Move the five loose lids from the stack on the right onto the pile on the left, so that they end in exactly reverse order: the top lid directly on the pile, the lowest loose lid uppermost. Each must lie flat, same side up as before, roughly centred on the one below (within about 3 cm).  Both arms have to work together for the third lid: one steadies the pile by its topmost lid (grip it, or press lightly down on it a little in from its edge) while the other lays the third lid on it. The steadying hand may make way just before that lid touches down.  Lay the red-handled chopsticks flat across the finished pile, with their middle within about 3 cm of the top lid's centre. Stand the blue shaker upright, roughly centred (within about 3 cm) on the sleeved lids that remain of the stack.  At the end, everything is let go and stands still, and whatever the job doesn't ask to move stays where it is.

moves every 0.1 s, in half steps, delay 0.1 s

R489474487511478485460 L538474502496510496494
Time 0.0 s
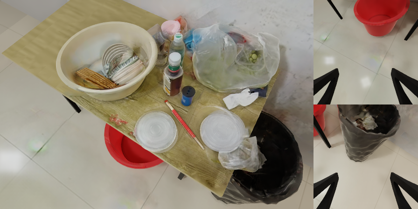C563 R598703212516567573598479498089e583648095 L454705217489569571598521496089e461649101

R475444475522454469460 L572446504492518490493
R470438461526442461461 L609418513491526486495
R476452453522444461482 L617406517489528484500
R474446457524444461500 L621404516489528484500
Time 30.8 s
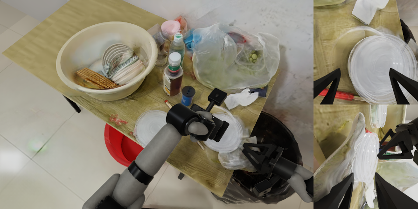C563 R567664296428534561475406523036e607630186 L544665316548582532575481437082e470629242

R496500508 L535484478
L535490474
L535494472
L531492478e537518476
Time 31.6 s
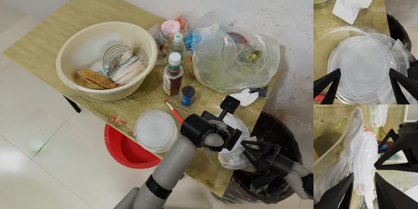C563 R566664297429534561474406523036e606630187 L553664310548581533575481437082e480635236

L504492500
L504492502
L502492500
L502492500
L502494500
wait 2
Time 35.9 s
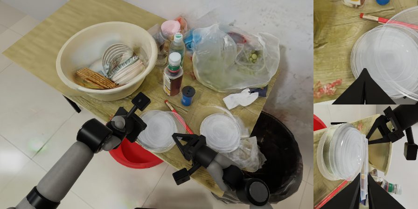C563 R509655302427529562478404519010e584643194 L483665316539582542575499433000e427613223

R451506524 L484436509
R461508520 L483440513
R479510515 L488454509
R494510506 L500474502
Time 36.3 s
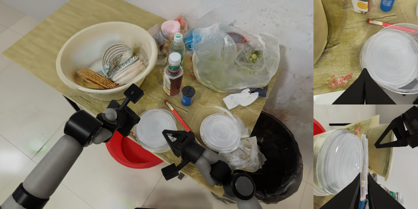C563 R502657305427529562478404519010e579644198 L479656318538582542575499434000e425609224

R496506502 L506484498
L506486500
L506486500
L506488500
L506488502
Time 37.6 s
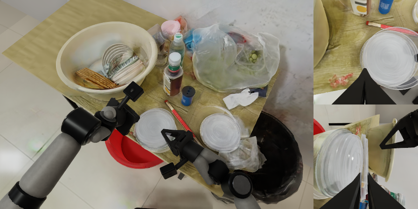C563 R501657305427529562478404519012e579645198 L479654318539582542574499433004e424608225

R518502489489500486522 L532488502500500498540
R525504481479500473500 L566480501498498496540
R535486476487500485500 L602472501498500492540
R539486472 L618464501496500490526
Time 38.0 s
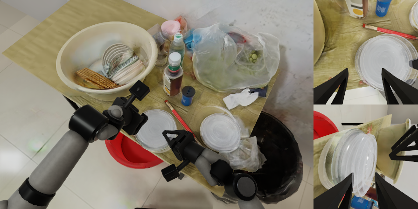C563 R504660303431543559467410528036e582644197 L486652317539583541575497434064e429611228

R563484467 L620462504496500490510
R574472463502498504500 L618462507498500492500e585532556
R603474475506498504500 L616468503496498492500e594532550
R619490480506498506500e587450470 L616464503496498492500
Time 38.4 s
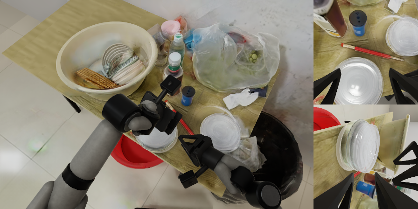C563 R518657298432543559468410528036e591640191 L509646317543582538575491435081e445620238

R629502482504498506500e587442472 L618464500494500490500
R625502478504496506500 L622466498494500490500
R627506480 L620480498494500490500
R627502480502498506500 L616492497494498492500
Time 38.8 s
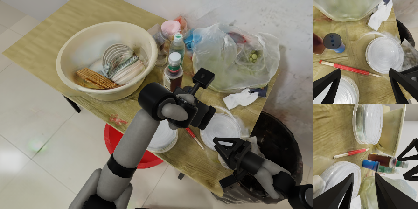C563 R545658296431538561470408524036e605630186 L532640317547581535575484436081e465625244

R615500487504498506500 L570542501
R609514487502498506500 L536582498
R566526489502498506500 L498594500e477516481
R530540496 L486578501e487520483
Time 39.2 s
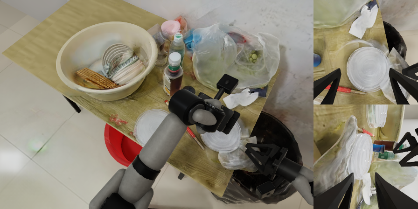C563 R570662293430535562473407523036e611622184 L546649317550580533574481435081e474625244

R498514500 L498538498
R494490504 L500512500
R496480504
R494482504
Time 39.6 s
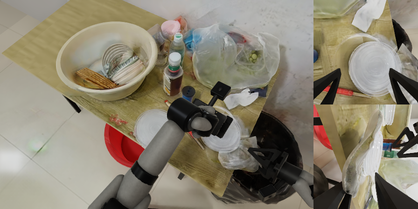C563 R572668292430536561473407524036e611623186 L545656317549580533575480436081e473627242

R494484502
R496486502
R498488502
R496492502
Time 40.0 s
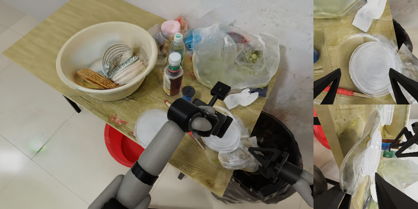C563 R572667292429535562474406523036e611623186 L545657317549581533575481436081e473627242

R498494500
R498494500
hold
hold
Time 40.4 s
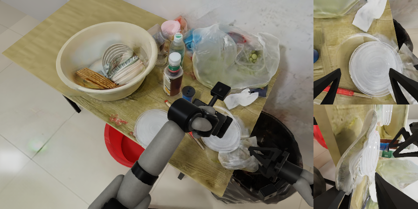C563 R572666293429534562474406523036e610623186 L545657317549581533575481437081e473627241

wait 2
R492502506 L500520500
R483504515 L500542500
R479506521 L496548498
R485510521 L494540500
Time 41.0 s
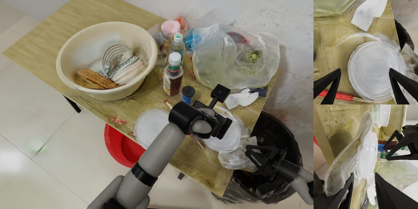C563 R569666294428533561475406522036e610624187 L546661317549580534575481436081e472627241

R491510516 L500520498
R491508514 L504506494
R496508508 L515498485e521516483
R500508504 L525496477e529520476
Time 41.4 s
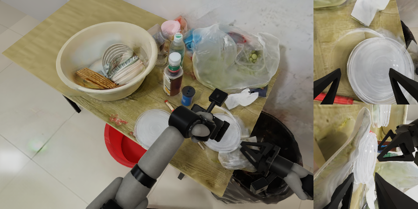C563 R566666297428533561475406521036e609625189 L546666317548581534575482436081e472628240

R504508502 L538494468
R504508502 L537492472
R504508502 L525492479
R502508502 L519492481
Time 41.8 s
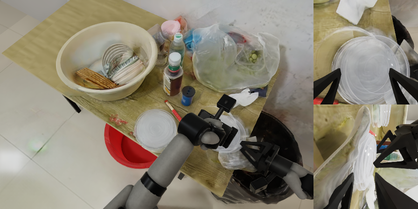C563 R566666297428533561475406521036e609625190 L552666311549581533575481436081e477631237

R500504500 L508494492e519510483
L502494498e513506487
L504494496
L502492498
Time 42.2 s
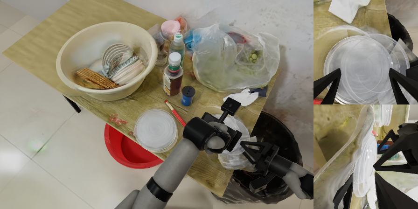C563 R566667297429534561474406522036e608625190 L554666310548581534575482436081e480632234

L500492498
L500492498
L500496500
hold
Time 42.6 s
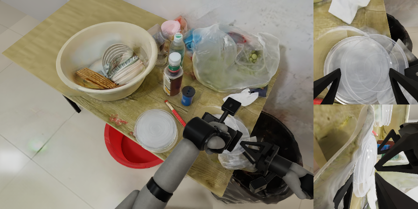C563 R566667297429534561474406522036e608625190 L554666309549581534575482436081e480633234

hold
R502500504500500500465 L494464504
R504500508500500500465 L489432511
R504496506500500500479 L453414516506500500500
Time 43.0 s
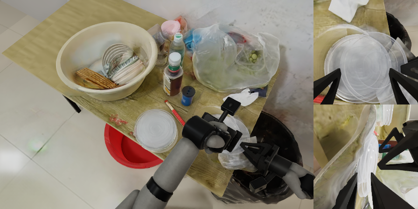C563 R566667298429534562474406522018e608625190 L553663309548581532575481436081e479632234

R502500500500500498486 L421418516510500499500
R500474500502500502487 L382452510510498503500
R498448498504498506487 L370480503510498503500
R468432502504498504490 L366492497510500505500
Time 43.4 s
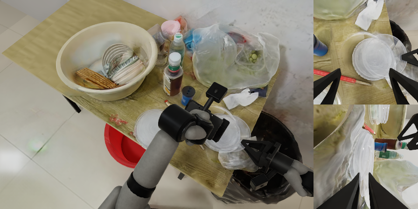C563 R566663300428531563477405520012e609625191 L536648312549578538575484436081e470631235

R442438501502498500491 L366494497508500506500
R404450501502498504492 L368488497510500505500
R388470504500498504492 L366486499510500505500
R378476504 L370490495508500504500
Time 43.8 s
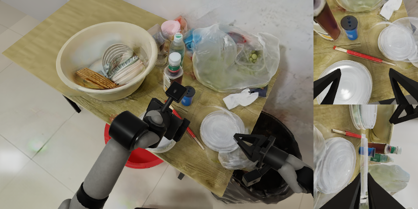C563 R554654300428531563476405520010e607626189 L509645313546576545577491436081e447626227

R384468512 L370492495508500504500e393436441
R387462518 L377492492508500504500e403432437
R385462514 L377494492508500506500
R385462514 L408496493504502504500
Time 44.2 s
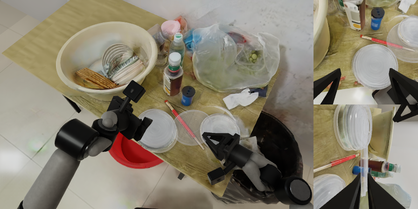C563 R530652301428531561477405521010e598633192 L482641314544573552578497437081e428616216

R387462516 L437504489500504502500
R401470515 L474504491
R419482516e457512530 L488506497
R454510510e479504519 L502504498
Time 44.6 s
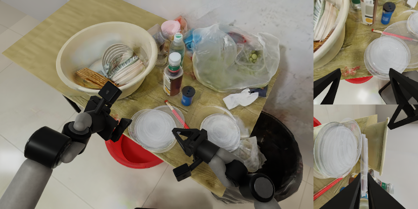C563 R507648303427530561478404519010e587638197 L470640313543572554578500437081e423612209

R480522507
R500516508 Le492484500
R500500504 Le492484500
R498488502 L496500502
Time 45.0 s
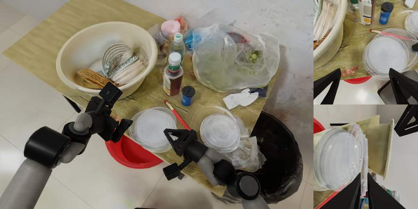C563 R503653304427531561477405520010e584639199 L470641313544572553577499436081e422611209

R498490502
R498490502
R498490500
R500492500
